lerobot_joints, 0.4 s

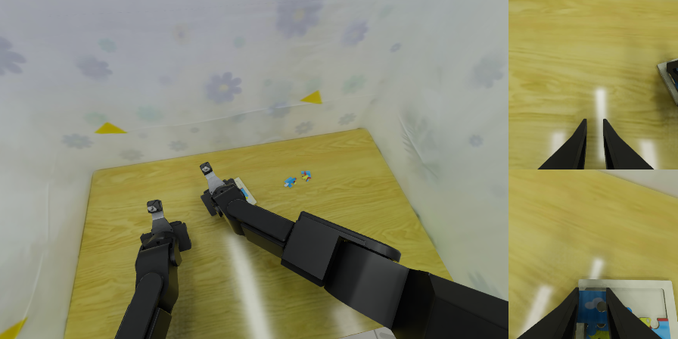R joints -22 -7 65 -54 -26 -22 32, 509 139 29, 51 34 -79, 57 -82 1, 27. L joints -22 -4 -6 100 6 22 -37, 389 242 67, 62 18 -77, 28 -96 0, 17. Torso joints 0. Base. Camera 218 24 678, 50 -1 -87, 0 -100 1
{"right_j1.pos": -22.2, "right_j2.pos": -6.6, "right_j3.pos": 65.4, "right_j4.pos": -54.4, "right_j5.pos": -26.0, "right_j6.pos": -22.3, "right_j7.pos": 31.7, "right_grip.pos": 27, "left_j1.pos": -21.7, "left_j2.pos": -4.0, "left_j3.pos": -5.8, "left_j4.pos": 99.9, "left_j5.pos": 6.4, "left_j6.pos": 22.2, "left_j7.pos": -37.1, "left_grip.pos": 17, "t1.pos": 0.0, "forward.pos": 0.0, "left.pos": 0.0, "turn_left.pos": 0.0}

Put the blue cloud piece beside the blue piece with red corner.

{"right_j1.pos": -22.5, "right_j2.pos": -6.3, "right_j3.pos": 65.4, "right_j4.pos": -55.9, "right_j5.pos": -26.0, "right_j6.pos": -22.6, "right_j7.pos": 31.8, "right_grip.pos": 24, "left_j1.pos": -21.7, "left_j2.pos": -4.0, "left_j3.pos": -5.8, "left_j4.pos": 99.9, "left_j5.pos": 6.4, "left_j6.pos": 22.2, "left_j7.pos": -37.1, "left_grip.pos": 16, "t1.pos": 0.0, "forward.pos": 0.0, "left.pos": 0.0, "turn_left.pos": 0.0}
